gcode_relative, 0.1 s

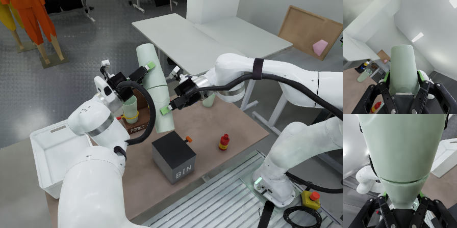R 294 82 426, -2 98 -19, 64 -13 -76, 77. L 419 37 541, 14 -95 28, -63 13 76, 79. Camera -182 337 982, 59 -38 -72, -54 -84 1

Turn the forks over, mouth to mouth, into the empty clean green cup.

T1 G91 G1 X5.7 Y-1.2 Z-4.5 A-0.9 B-4.0 C-0.1 S37.0
T2 G91 G1 X-3.3 Y1.1 Z3.9 A-1.0 B-4.2 C0.2 S38.7
